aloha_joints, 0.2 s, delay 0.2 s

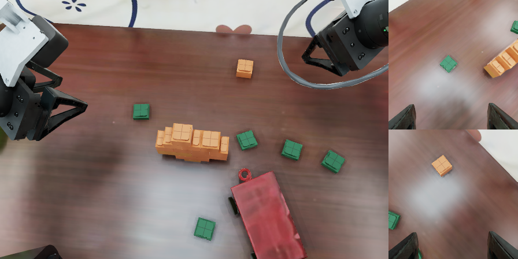R joints 1 92 78 -54 -21 -41, 365 -163 175, 34 36 -87, 72 -69 -1, 58. L joints 17 65 58 -62 34 51, 254 209 197, 45 -45 -77, -67 -74 4, 60. Camera 54 4 566, 39 5 -92, 6 -100 -3
[0.295, 1.139, 1.011, -1.074, 0.595, 0.898, 0.61, 0.022, 1.607, 1.357, -0.944, -0.360, -0.709, 0.60]

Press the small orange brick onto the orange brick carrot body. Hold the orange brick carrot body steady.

[0.300, 1.223, 0.925, -1.032, 0.770, 1.173, 0.61, 0.079, 1.784, 1.418, -0.885, -0.458, -0.915, 0.59]
